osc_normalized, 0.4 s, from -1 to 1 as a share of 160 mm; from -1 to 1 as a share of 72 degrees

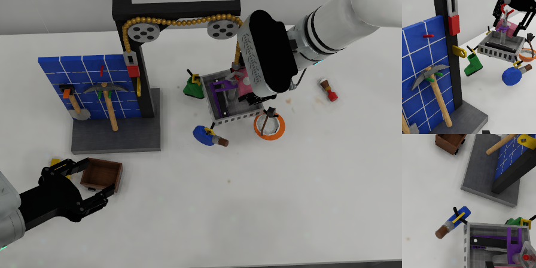R 466 -37 150, 21 39 -90, 94 19 30, 43. L 317 205 141, 53 -61 -59, -76 -65 0, 53. Camera 102 53 794, 39 -2 -92, -6 -100 0

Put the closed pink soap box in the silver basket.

[0.002, 0.003, -0.082, 0.000, 0.000, 0.000, -0.02, 0.000, 0.000, 0.000, 0.000, 0.000, 0.000, -0.70]
